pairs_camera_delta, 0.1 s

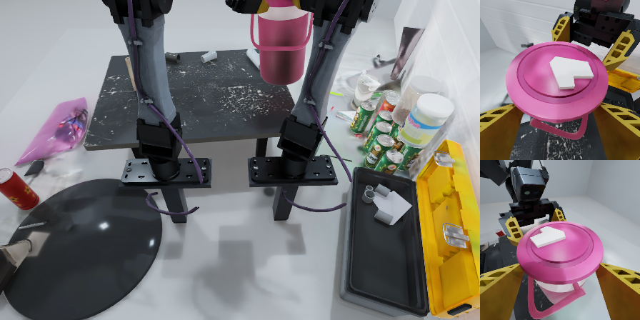R 157 -406 666, -81 -15 57, 51 -65 56, 93. L 52 -404 700, 91 21 36, 13 68 -73, 93. Camera 749, 2 -64 -76

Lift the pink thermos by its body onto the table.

R: position x=-42 y=-9 z=+4 rotation rx=+0.5 ry=-6.6 rz=-4.2 | L: position x=-21 y=-17 z=-44 rotation rx=+10.1 ry=+1.8 rz=-4.5
